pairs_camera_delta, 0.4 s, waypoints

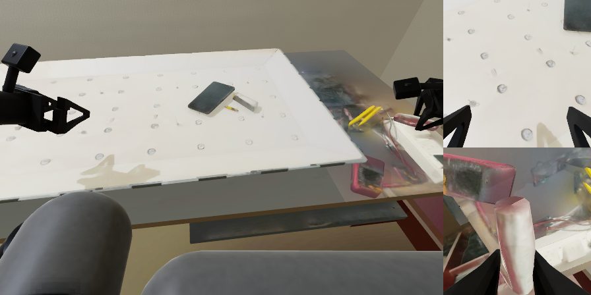R 489 -62 540, 1 55 84, 25 -81 53, 29. L -335 -84 480, 31 -15 94, 92 28 -26, 89. Base. Camera 544, 0 -70 -72

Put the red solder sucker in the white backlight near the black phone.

R: position x=-140 y=-43 z=-37 rotation rx=-1.8 ry=-1.9 rz=+0.4 grip=-29 | L: position x=+0 y=+0 z=+0 grip=-1 | base forward=+0 left=+0 turn_left=+0.0
